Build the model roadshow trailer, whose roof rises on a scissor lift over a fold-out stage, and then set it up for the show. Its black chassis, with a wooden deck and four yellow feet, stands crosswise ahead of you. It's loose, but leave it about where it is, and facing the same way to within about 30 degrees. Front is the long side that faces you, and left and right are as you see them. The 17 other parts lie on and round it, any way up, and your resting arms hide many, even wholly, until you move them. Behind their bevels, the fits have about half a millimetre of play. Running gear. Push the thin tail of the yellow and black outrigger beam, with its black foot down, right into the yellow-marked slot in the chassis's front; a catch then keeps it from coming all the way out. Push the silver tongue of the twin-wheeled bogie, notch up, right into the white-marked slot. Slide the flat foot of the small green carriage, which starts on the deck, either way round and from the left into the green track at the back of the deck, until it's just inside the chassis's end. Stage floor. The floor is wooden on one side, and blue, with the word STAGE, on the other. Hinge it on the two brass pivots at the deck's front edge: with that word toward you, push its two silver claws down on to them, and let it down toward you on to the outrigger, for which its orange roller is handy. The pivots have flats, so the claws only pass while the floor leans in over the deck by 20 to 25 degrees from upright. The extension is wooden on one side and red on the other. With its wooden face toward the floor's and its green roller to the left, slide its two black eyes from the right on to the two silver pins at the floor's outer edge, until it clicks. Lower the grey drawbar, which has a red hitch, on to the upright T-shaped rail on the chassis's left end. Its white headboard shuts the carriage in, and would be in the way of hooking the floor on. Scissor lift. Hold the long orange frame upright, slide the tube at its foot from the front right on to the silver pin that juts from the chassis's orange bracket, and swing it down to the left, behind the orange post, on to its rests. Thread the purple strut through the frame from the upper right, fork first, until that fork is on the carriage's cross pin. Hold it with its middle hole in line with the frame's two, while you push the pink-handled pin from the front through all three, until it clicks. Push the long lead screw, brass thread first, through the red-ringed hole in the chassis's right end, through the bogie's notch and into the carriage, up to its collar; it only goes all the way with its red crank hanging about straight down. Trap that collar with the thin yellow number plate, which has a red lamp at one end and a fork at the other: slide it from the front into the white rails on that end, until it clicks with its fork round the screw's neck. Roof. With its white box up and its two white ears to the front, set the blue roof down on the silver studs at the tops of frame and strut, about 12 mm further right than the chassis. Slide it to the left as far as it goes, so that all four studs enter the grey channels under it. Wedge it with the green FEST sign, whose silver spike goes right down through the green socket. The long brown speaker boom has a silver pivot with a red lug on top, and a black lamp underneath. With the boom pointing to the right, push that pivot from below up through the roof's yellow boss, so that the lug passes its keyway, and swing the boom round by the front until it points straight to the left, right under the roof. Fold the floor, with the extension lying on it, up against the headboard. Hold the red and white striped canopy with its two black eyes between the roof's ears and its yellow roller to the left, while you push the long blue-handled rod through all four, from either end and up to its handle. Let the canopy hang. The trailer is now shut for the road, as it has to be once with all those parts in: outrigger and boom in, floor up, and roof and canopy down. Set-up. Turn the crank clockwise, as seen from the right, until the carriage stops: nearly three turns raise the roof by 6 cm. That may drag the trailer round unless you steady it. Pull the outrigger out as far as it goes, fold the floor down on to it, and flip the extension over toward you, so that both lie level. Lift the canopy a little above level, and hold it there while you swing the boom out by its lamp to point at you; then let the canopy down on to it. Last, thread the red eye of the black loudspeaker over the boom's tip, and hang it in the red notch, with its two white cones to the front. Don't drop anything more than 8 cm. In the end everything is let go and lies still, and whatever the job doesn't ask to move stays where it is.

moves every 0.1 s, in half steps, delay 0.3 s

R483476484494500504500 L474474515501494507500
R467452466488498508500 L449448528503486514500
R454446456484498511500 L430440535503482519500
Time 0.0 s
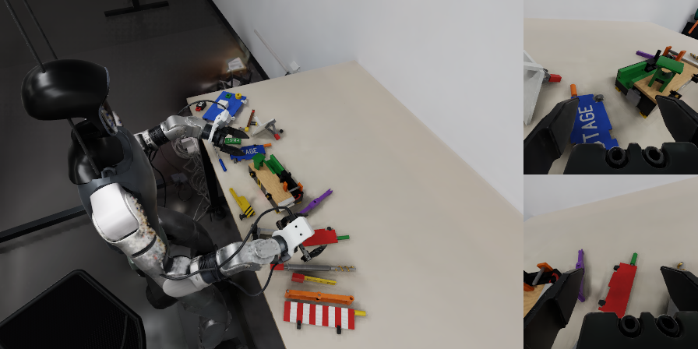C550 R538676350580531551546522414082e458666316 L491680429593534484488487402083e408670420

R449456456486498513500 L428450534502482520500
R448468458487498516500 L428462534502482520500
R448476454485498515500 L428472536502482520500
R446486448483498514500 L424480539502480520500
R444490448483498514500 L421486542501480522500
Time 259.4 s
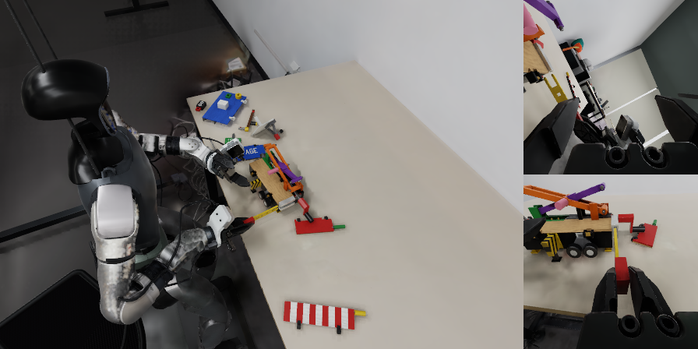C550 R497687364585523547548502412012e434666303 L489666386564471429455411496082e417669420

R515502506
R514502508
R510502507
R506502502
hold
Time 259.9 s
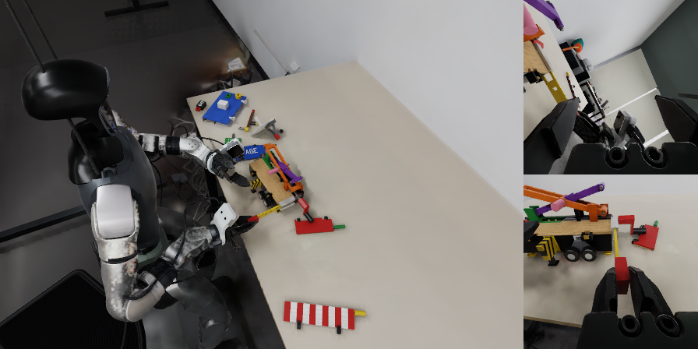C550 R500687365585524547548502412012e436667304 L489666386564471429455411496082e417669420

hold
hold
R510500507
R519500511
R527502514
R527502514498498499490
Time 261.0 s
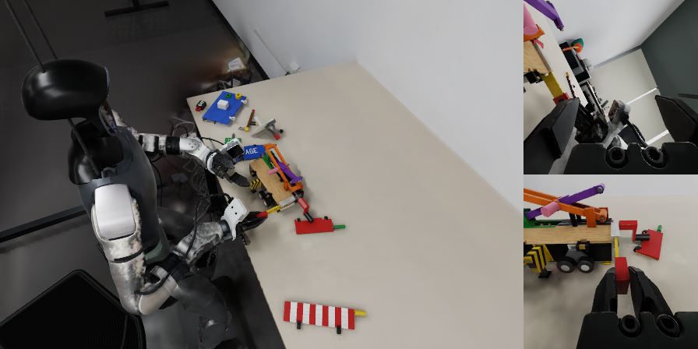C550 R507687369585524547548501412012e442669308 L489666386564471429455411496082e417669420

R514500508
R516502509498500499490
R516502509
R510500507
R504502502
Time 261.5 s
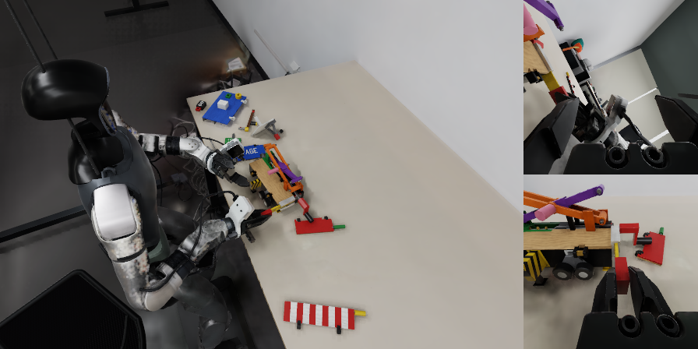C550 R509687370585524547548501412012e444670310 L489666386564471429455411496082e417669420

hold
hold
R509502504
R516502509501500498490
R512502507
R513502506
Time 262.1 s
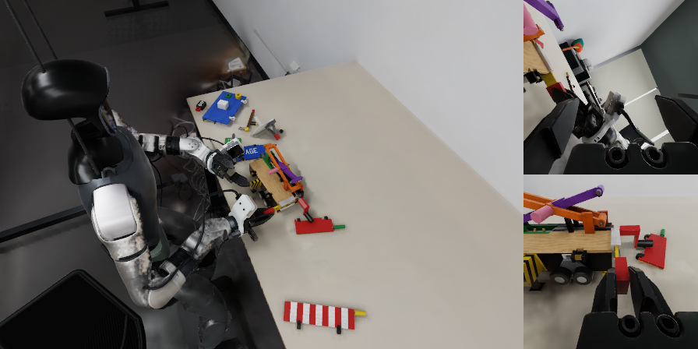C550 R511687371585523547548500412012e445670312 L489666386564471429455411496082e417669420

R514502508499498497490
R516502509
R514502508
R516504509499498497490
R516504509
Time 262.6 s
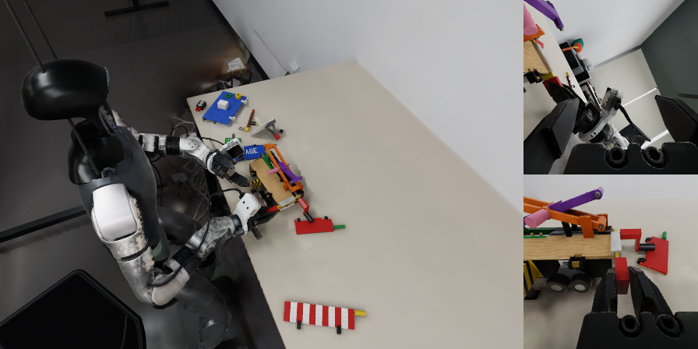C550 R513687373586522547548501412012e447670313 L489666386564471429455411496082e417669420

R510504507
R506504502
R504504502
R504504502
R504504502
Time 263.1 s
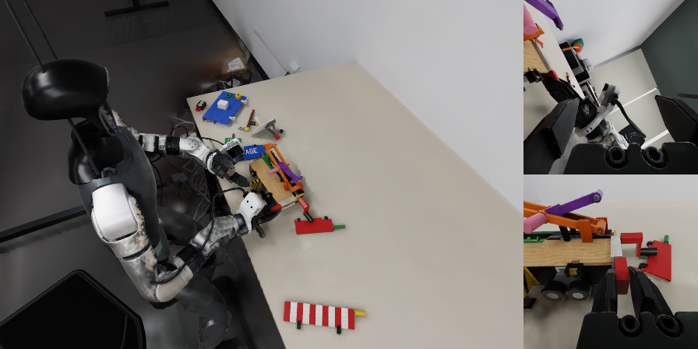C550 R515687374586520548548502413011e448671315 L489666386564471429455411496082e417669420

R503504503
R504504502
R504504502
R503504503
R503504503
R504504502
R502504501
R502504501
R504504502498500499514
R503504503498500499512
R502502501498500499509
R501492503
R502492501
R502496501
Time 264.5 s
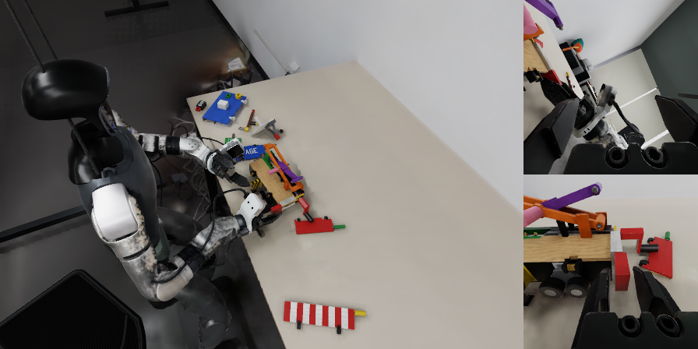C550 R516689374585521548548501413022e448671315 L489666386564471429455411496082e417669420

R490494493
R481494489
R475494487
R483498493
R485498494
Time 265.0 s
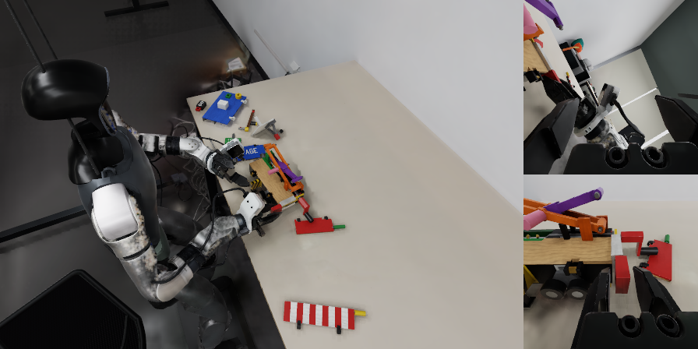C550 R515687373585520548549501413022e448670314 L489666386564471429455411496082e417669420

R486500492
R482502490
R482502490
R482500490
R486500492
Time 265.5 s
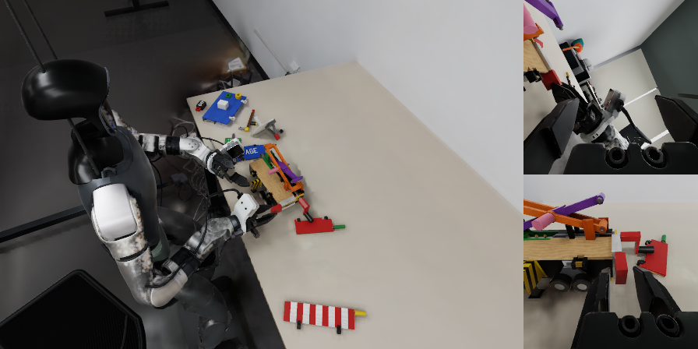C550 R511686372585520548549501413022e445670312 L489666386564471429455411496082e417669420

R492502494
R494504498
R494506498
R495506496
R495506496
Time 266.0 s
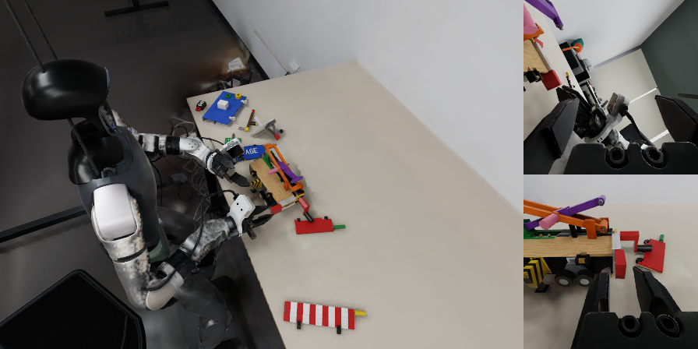C550 R510685371585519548549501413022e444670310 L489666386564471429455411496082e417669420

R496504498
hold
hold
hold
hold
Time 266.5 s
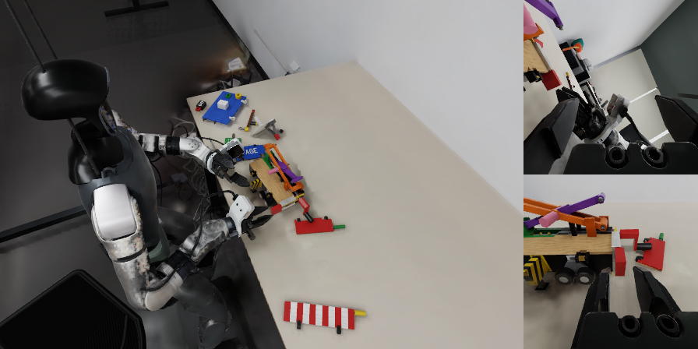C550 R509686370585520548549501413022e444669309 L489666386564471429455411496082e417668421

hold
R510484476497500503500 L504502500510500507500
R518468453493500506500 L509504500521500511500
R522460444494502508500 L511502500523500512500
R525456448496500509500 L510500502523500512500
R530452445496496509500 L510502507524500515500
R532454446495496507500 L509502508524500515500
R531450453500496504500 L509502508524498515500
R535442454503496503500 L508504512524498515500e509494504
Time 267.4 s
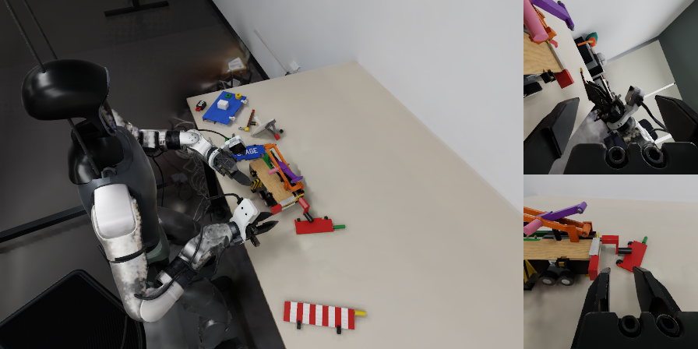C550 R514678358584528547550496414022e447662301 L491667387566493425465409478082e418666423

R534442456505496504500 L508502512522498514500e510496502
R527430464506492502500 L505502518524498515500
R520420469506490501500 L504506521529498515500
R514420473505490498500 L503502519525498513500
R509446484505494498500 L500504524527498514500
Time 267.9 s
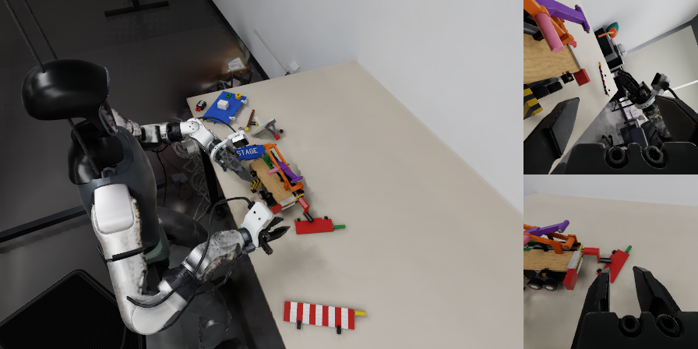C550 R519667350580530552555497417022e450653294 L493669390566515427476412460082e420663426

R506470492 L499504528531498518500e519486506
R507486494 L497506538538498519500e521484507
R508488492 L497506542538496519500
R508488492 L495510552540494517500
R508488492 L496510550539494517500
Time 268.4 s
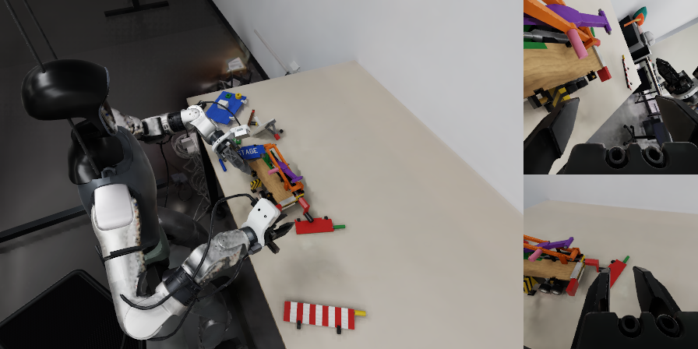C550 R520660348577530556559498419022e451648291 L493670394564538433485421441082e423659429

R508492492 L495512552539494515500
R506496496 L495516552539492517500e514478508
R503498497 L495518557539490515500e512480507
L496518559539490515500
L497520566539488515500
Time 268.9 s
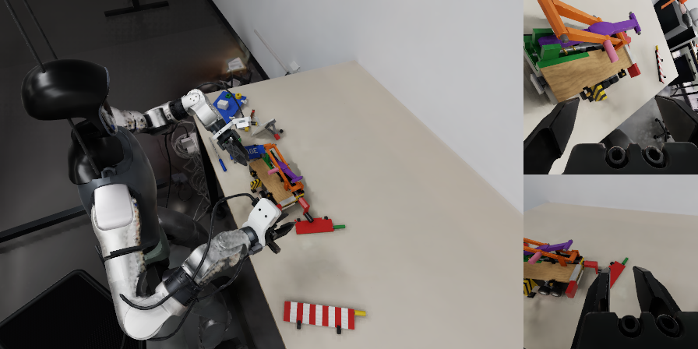C550 R521659348578529556558498419022e451648291 L492672405560564452496442418082e426653432

L497526568541488516500
L497532573541484516500
L496534575541484516500
L498536571539484515500
L498534565536486511500
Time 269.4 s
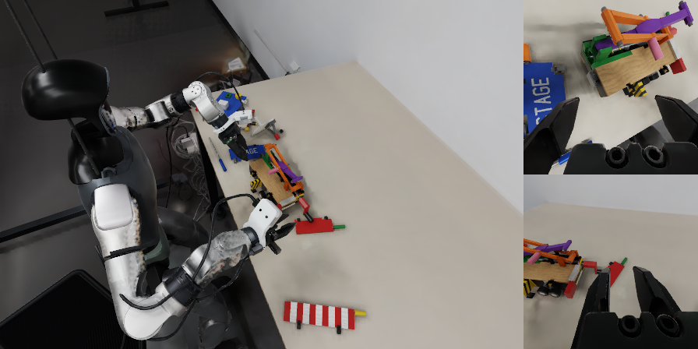C550 R521659347578529556558498419022e451648291 L492676418555580478507469405082e428649433

L498530556529488508500
L500516535518490503500
L501514529514492504500
L501512529514492504500
L499514528514494504500
